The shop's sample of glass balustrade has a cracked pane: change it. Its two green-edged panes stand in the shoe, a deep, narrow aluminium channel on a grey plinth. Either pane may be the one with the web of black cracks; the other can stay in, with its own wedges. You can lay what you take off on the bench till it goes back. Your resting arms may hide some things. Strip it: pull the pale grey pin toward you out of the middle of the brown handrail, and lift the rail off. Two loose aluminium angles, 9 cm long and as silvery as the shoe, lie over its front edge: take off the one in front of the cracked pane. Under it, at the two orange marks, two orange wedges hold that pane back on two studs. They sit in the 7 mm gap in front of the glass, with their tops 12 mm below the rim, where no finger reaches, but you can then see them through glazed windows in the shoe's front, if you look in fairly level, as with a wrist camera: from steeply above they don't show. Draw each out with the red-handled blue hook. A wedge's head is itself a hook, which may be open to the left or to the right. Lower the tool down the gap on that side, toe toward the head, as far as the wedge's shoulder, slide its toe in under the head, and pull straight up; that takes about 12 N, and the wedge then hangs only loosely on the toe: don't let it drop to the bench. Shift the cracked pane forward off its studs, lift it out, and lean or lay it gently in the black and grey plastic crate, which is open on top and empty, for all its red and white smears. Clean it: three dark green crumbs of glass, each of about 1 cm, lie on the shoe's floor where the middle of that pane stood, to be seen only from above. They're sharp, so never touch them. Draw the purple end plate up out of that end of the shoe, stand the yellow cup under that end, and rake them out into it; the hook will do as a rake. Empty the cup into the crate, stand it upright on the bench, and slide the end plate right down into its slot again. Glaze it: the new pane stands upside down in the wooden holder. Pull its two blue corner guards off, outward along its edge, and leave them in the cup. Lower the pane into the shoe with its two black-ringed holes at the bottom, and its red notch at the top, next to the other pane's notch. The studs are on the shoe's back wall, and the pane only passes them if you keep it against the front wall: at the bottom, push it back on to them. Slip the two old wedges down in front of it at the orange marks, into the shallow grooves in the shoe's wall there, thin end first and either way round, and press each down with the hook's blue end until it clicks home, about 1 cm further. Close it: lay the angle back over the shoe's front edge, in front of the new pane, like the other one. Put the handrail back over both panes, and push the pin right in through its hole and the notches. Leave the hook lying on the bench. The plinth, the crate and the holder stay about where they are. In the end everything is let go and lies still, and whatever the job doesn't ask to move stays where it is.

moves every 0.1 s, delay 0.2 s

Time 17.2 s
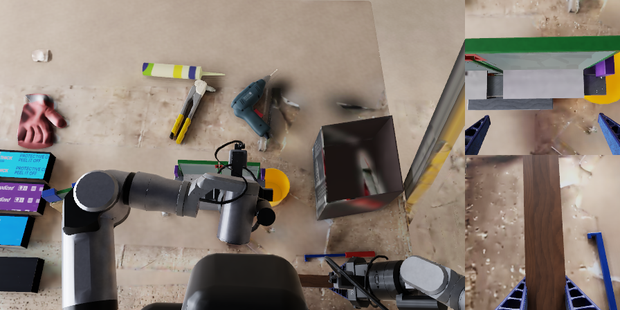C565 R568775286443582503502497600032e624660249 L506740343501587550600500497102e442671312

R500519500 Le499491500
R500513501
R501507501501500500525
R500502501501500500525
R500501500500500500520
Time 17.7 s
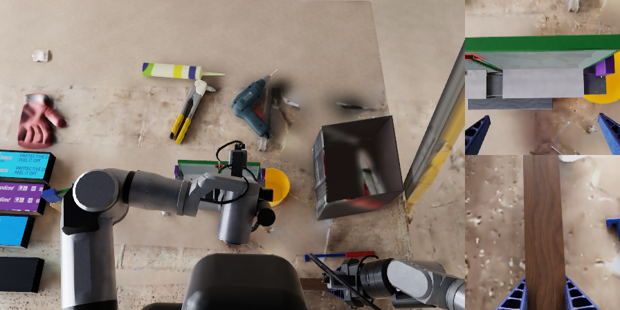C565 R569783286447585501501500600036e625668251 L506741343501587550600500497102e442669312

hold
hold
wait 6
L500509505
L500518510
L499521509
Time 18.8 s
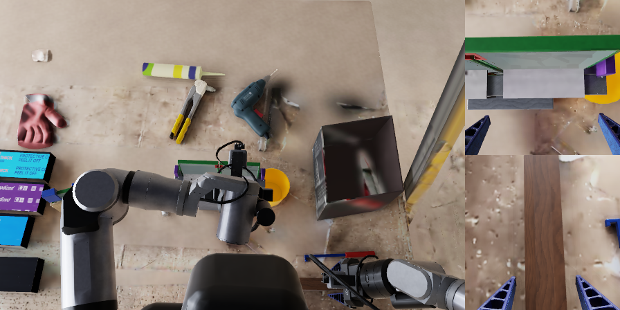C565 R569784286447585501501500600055e625668251 L506743344502587550600500497102e442670312

L500518508
L501510504500501500460
L500503500500501500460
L499501499500500500460
L500501499500500500460
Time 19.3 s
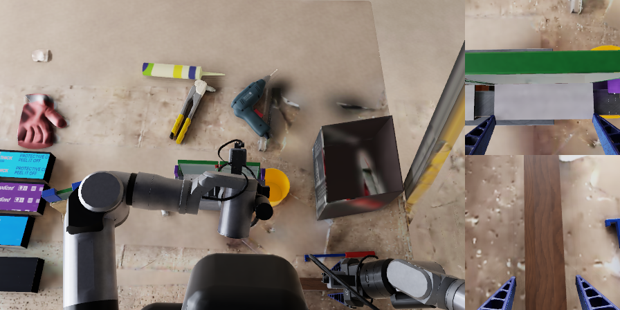C565 R569784286447585501501500600055e625668251 L506748347502587550600500497092e442673312

L500501499500500500460
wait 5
R502491500 L499495493
R504481500 L499488487
R499469507506502501481 L490487479500497498490
R492462512511503502481 L480489474501494496490
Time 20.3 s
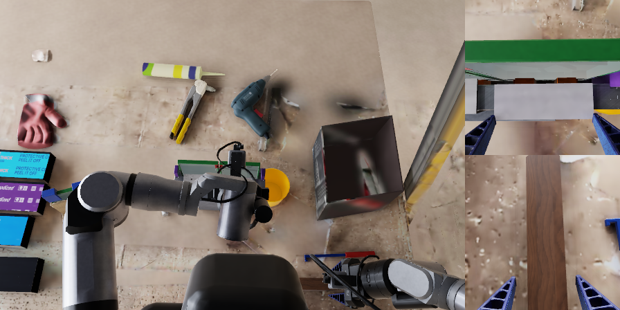C565 R570780286447585500501500600055e624665250 L506747344501587549600500497092e439673312

R476472520518505504490 L462502473497487495490
R462484529524507506500 L450512476494480494490
R455489527524508507500 L442519481489477495490
R455489529524509508500 L442520484486477495490
R454488531525510509500 L443523489482478493490
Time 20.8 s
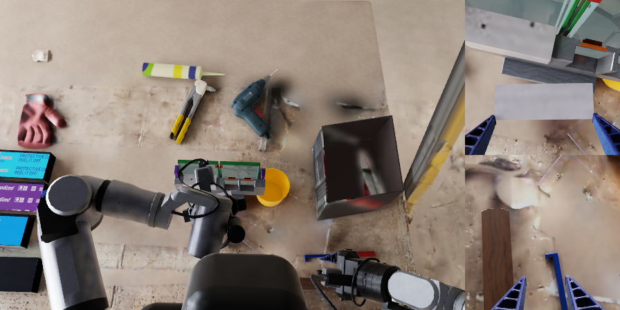C565 R556768300442573536512463592037e623662248 L484749331496591541596492527092e423673307

R454487533527510509500 L444527489479480492490
R455485533527510509500 L445531491478483491490
R458484534527510508500 L449535489476487489490e462516468
R463485532525510506500 L457537490478490489490e476522475
R467486530524509505500e463570489 L465538490480493489490
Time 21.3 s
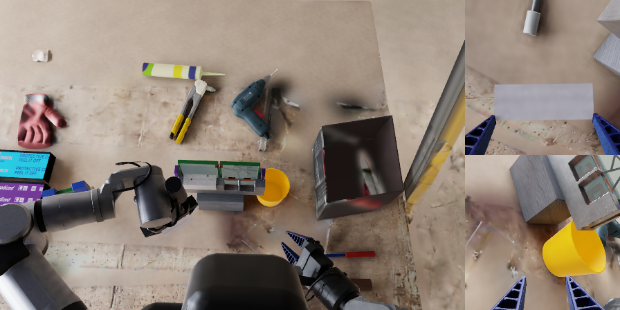C565 R532759319443533575534427558037e620693247 L456765323504600501582497557092e400678295

R474488525520507504500e465553492 L478535494487496493490
R484491522516507502500 L489532499494497496490
R490493515512504501500 L499522499497499498490
R494496509508502500500 L498515501
R499499504504502500500 L500506503501500500514
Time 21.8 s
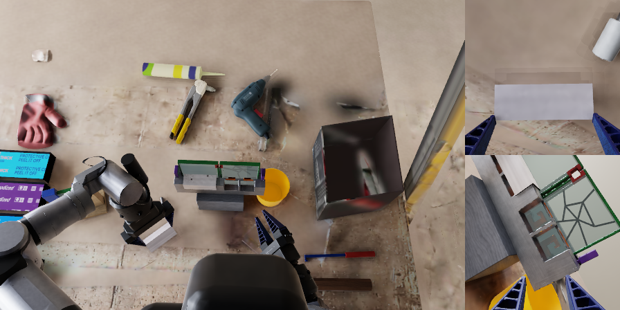C565 R518752330451501587545414525037e606720245 L446782319516597480578500563092e396687289

L499502502501500500512
L500500501500500499510
hold
L500499502
L501499503
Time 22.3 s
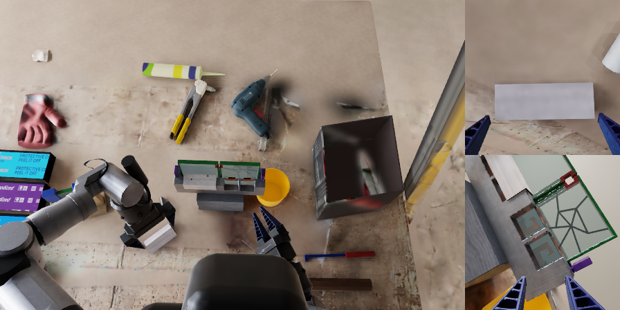C565 R518751331453497588545413522037e603723246 L446784319516597480578500563102e397689289

L501499503
hold
hold
hold
hold
hold
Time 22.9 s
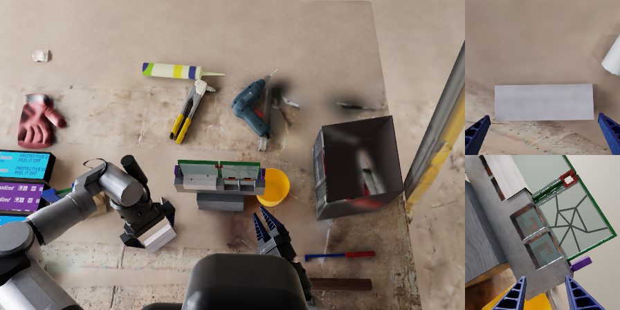C565 R518751331453497588545413522037e605721246 L446783320517597480578500563102e396688289

hold
R504499500496497498500 L499488501
R509497499492494497500 L498477502
R521492498488490494500 L502458504500497499460
R530490495483486492500 L507445504498494497460
R539490492480486490500 L515440509497487496460
R543493489479486488500 L520441510496479496465
